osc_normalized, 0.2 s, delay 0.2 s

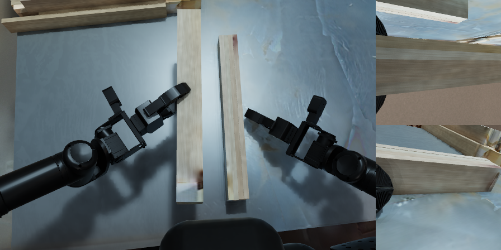R 427 -192 32, 64 62 -45, -5 -55 -83, 0. L 460 -10 185, 48 -88 0, 0 0 100, 66. Camera 145 28 1012, 26 -3 -96, -12 -99 0

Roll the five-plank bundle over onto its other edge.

[0.004, 0.000, -0.024, -0.014, -0.002, 0.011, 1.00, 0.000, 0.000, 0.000, 0.000, 0.000, 0.000, 0.48]
